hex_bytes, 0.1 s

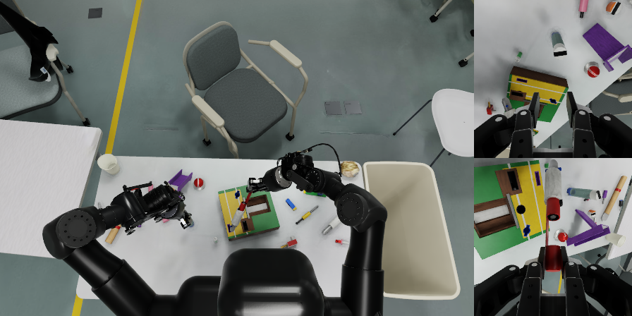R 49 1107 373, -55 83 4, -83 -55 -7, 22. L -180 1109 294, 17 97 16, -53 -5 85, 36. Camera 1372, 0 91 41, 100 0 0

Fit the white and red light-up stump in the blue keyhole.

7DD81B8037E47F5721FFF80080080080080080095D
